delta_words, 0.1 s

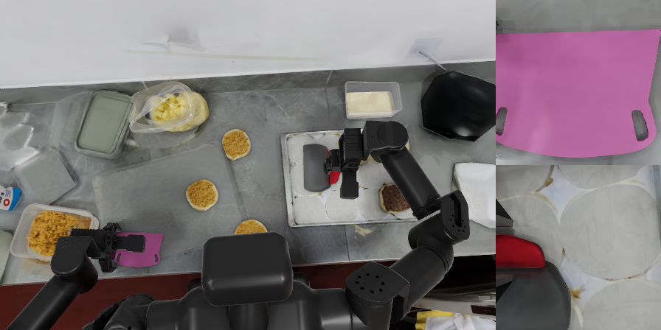R 275 1207 365, 0 100 0, -100 0 3, 46. L -415 1247 125, 0 100 0, -2 0 -100, 101. Camera 1245, -1 95 30, 100 1 0

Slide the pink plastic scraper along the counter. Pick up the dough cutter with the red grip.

R tipaway 0 close 1 L right 1 down 1 away 1 tipaway 0
